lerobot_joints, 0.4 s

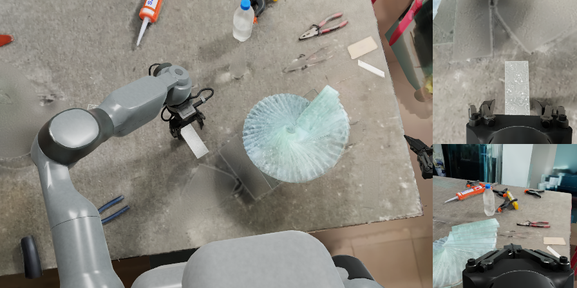R joints 65 -59 -77 111 35 -27 -66, 302 -501 312, 81 33 -49, 38 -92 0, 0. L joints 156 80 -80 -63 -14 -21 53, 466 28 25, -23 -12 -97, -42 91 -1, 68. Camera 114 -1 1313, 23 -3 -97, -14 -99 0
{"right_j1.pos": 64.8, "right_j2.pos": -58.9, "right_j3.pos": -77.1, "right_j4.pos": 111.3, "right_j5.pos": 35.1, "right_j6.pos": -27.3, "right_j7.pos": -66.4, "right_grip.pos": 0, "left_j1.pos": 156.4, "left_j2.pos": 80.0, "left_j3.pos": -80.4, "left_j4.pos": -62.9, "left_j5.pos": -14.4, "left_j6.pos": -21.0, "left_j7.pos": 52.8, "left_grip.pos": 76}

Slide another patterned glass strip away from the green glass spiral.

{"right_j1.pos": 62.7, "right_j2.pos": -57.7, "right_j3.pos": -76.3, "right_j4.pos": 110.3, "right_j5.pos": 37.9, "right_j6.pos": -26.4, "right_j7.pos": -65.6, "right_grip.pos": 0, "left_j1.pos": 157.4, "left_j2.pos": 80.1, "left_j3.pos": -80.2, "left_j4.pos": -62.3, "left_j5.pos": -13.7, "left_j6.pos": -20.8, "left_j7.pos": 52.2, "left_grip.pos": 76}
